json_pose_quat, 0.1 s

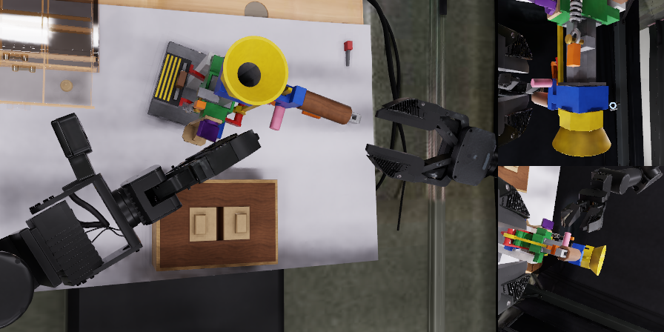R 362 -172 309, 22 97 -13, 94 -18 28, 39. L 346 26 308, 49 -87 2, -4 0 100, 28. Camera 292 202 876, 4 -30 -95, -1 -95 30
{"right": {"position": [0.362, -0.172, 0.309], "rotation": [0.333, -0.518, -0.546, -0.568], "gripper": 0.039}, "left": {"position": [0.346, 0.026, 0.308], "rotation": [0.687, 0.682, 0.163, 0.191], "gripper": 0.028}}

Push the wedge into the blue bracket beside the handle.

{"right": {"position": [0.365, -0.193, 0.296], "rotation": [0.275, -0.499, -0.603, -0.559]}, "left": {"position": [0.345, 0.026, 0.308], "gripper": 0.027}}
